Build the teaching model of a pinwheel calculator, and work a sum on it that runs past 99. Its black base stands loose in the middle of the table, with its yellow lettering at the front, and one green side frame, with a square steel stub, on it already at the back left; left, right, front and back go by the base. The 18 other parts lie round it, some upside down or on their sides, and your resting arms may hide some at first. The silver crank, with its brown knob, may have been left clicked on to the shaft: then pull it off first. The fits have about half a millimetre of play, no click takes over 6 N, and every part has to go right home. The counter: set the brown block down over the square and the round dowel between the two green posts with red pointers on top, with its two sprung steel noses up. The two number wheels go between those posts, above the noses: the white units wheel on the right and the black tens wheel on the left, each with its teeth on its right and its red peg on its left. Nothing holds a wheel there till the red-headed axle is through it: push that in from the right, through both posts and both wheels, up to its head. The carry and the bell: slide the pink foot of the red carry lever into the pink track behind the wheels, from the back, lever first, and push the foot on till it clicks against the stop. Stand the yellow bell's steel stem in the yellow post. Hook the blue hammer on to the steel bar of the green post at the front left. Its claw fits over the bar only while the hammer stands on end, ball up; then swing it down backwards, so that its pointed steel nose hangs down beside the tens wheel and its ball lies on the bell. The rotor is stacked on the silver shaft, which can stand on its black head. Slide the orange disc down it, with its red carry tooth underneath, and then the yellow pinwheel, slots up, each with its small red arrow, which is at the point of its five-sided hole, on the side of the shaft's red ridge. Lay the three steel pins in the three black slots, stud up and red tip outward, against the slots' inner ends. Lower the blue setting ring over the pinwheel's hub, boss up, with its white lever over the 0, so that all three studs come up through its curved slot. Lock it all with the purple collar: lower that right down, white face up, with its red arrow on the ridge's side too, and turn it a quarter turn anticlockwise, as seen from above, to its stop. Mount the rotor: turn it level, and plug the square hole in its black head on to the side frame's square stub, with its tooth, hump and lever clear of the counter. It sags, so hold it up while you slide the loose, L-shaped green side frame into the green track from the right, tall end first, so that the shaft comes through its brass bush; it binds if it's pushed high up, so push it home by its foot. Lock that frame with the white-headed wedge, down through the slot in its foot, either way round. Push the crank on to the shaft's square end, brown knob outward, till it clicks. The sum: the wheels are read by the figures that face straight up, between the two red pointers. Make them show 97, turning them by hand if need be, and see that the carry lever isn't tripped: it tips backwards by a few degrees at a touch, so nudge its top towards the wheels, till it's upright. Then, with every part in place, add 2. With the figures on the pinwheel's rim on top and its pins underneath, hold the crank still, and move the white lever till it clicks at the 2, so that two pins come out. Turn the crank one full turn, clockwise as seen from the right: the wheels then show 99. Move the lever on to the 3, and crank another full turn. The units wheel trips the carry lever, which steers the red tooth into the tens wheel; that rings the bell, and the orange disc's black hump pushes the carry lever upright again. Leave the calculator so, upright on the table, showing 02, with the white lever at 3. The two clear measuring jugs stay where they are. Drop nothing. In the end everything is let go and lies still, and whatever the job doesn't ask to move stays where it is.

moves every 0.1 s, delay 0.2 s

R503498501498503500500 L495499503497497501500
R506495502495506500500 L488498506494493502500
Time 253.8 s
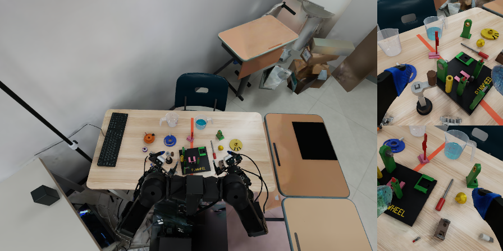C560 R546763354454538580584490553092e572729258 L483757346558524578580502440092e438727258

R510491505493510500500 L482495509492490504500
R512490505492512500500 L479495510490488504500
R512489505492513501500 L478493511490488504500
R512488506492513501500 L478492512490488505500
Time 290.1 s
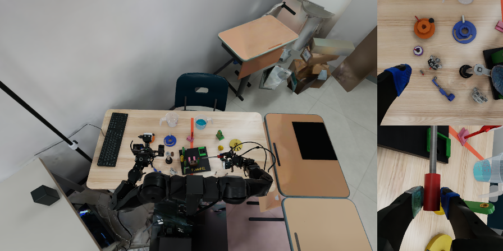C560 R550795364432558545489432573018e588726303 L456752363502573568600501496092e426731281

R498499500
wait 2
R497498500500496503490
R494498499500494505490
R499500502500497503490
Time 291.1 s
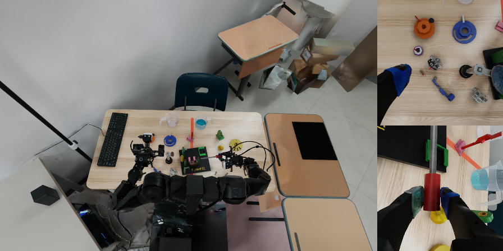C560 R547794363426554540490432572018e586727304 L456752363502573568600501496092e426731281

hold
R500501500
R499501500
R497501500
R498501500
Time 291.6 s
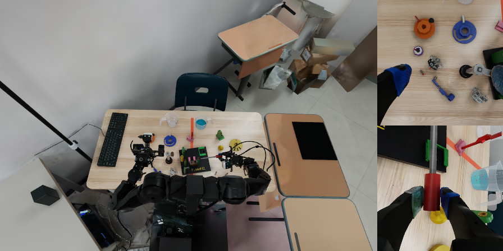C560 R547794364426554540489432572018e586727304 L456752363502573568600501496092e426731281

hold
hold
hold
R499500500
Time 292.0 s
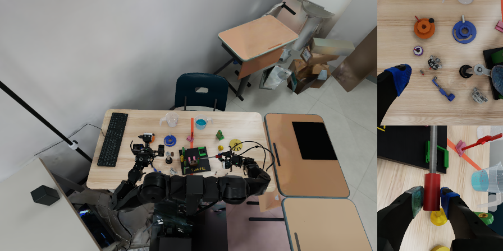C560 R547794363426554540489432572018e586728304 L456752363502573568600501496092e426731281

R498501499
R498501499
R497500499
R496501499
R496500498
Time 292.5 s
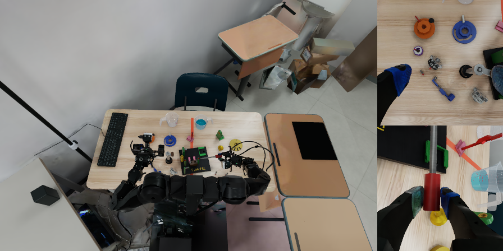C560 R546794364426554540489431572018e586728304 L456752363502573568600501496092e426731281

R497501498
R496501497
R497501498
R496501497
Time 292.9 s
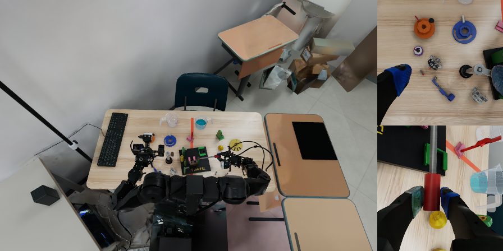C560 R545794364426554541489431572018e586728304 L456752363502573568600501496092e426731281

R497501498
R497500498
R498500499
hold
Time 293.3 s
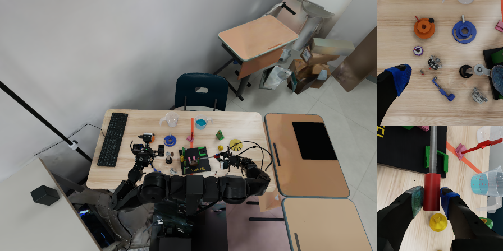C560 R544794363426554540489431571018e586728304 L456752363502573568600501496092e426731281

hold
hold
L505511494500503501468
L510521489501507503468
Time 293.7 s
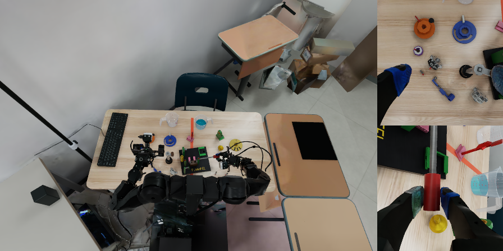C560 R543794363426554540489431572018e586728304 L456752363502573568600501496092e427731280

L515531482499509503482
L517533480498509504500
L516532480498508503500
L516532480499508503500
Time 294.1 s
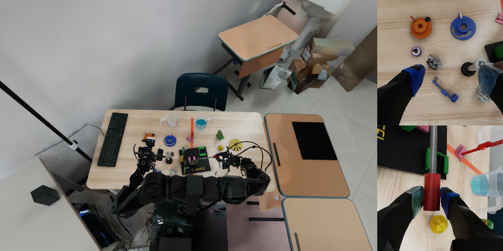C560 R543794363426554540489431572018e586728304 L459759359504571570599507487061e428730275

L515534480499508504500
L515533480498508503500
L515532481498509503500
L515533480499509504500
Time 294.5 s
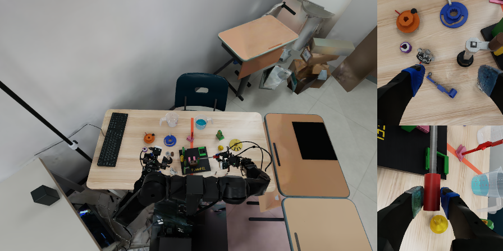C560 R543794363426554540489431572018e586728304 L465770352508570571596513476061e431729269

L515532481499508504500
L515532480498508503500
L515532481499509504500
L514531481499508504500
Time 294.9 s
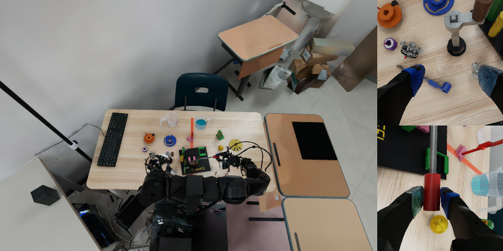C560 R543794363426554540489431572018e586728304 L470782346512570570591520465061e433729266

L514529482499507503500
L512525485499506503500
L510521488499505502500
L508516492500505502500
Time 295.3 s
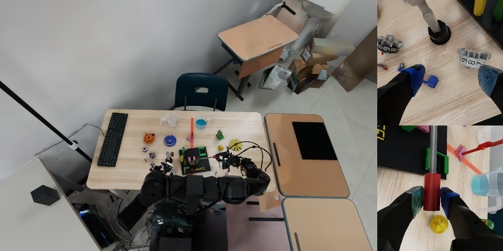C560 R543794363426554540489431572018e586728304 L474793339516571569586524455061e435730265

L506513494501504502500
L505508496
L504507496500501500500
L504506497500502501500
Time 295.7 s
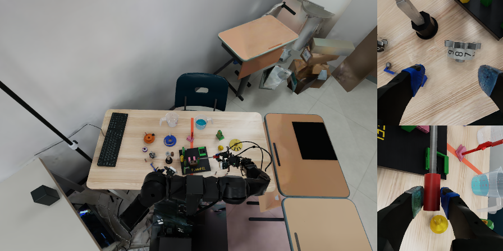C560 R543794363426554540489431572018e586728304 L477800335518571568582527449061e436732265

L504507496
L504507497500502501500
L504507497
L504506497501502501500
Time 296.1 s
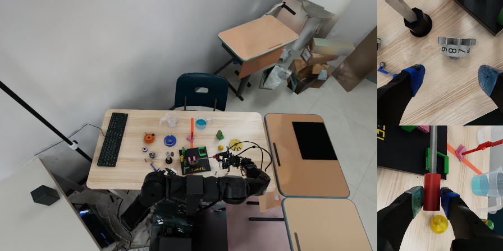C560 R543794363426554540489431572018e586728304 L479803333519572567580528447061e438733265

L503503498
L501501499
hold
hold
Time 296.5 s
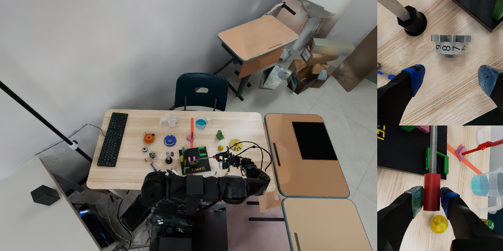C560 R543794363426554540489431572018e586728304 L479804332519571567579530446061e438733265

L501502502
L502505504
L503506505501500499500
L503505506
L502506505
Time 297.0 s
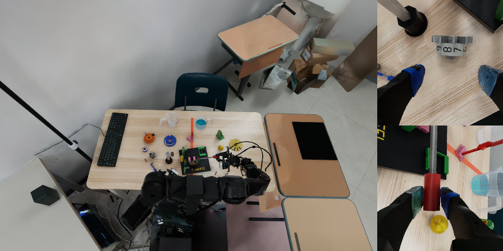C560 R543794363426554540489431572018e586728304 L480805333519571568579530446061e439734266

L503505505
L503505504
L503505504
L503506505501500499500
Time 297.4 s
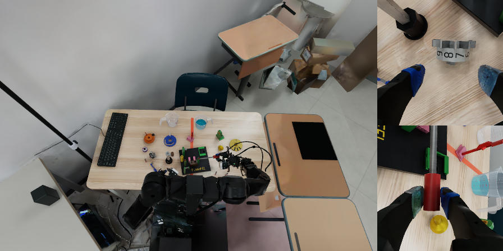C560 R543794363426554540489431572018e586728304 L480807335519570568579530447061e440736267

L503506505
L503506505
L502505504
L503505505
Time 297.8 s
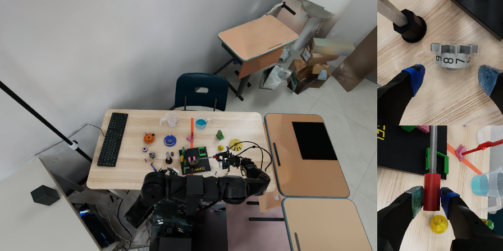C560 R543794363426554540489431572018e586728304 L481809337520570569579530447061e442738268

L503506504
L503505505
L503505504
L502503502
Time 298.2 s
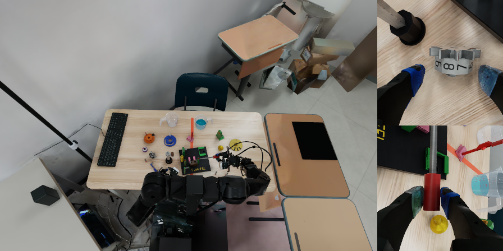C560 R543794363426554540489431572018e586728304 L481811339520570569580530447061e443740270

L502501500
hold
hold
L502500500499501500460
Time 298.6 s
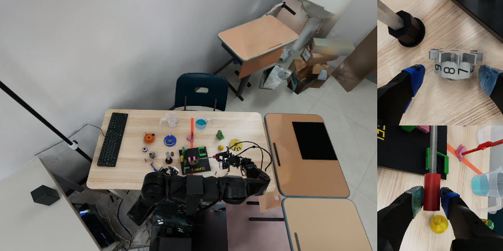C560 R543794363426554540489431572018e586728304 L481812340520570569580530447061e444740271

L501500500499501500460
L500500500500500500460
L501500500500500500460
L500500500500500500460
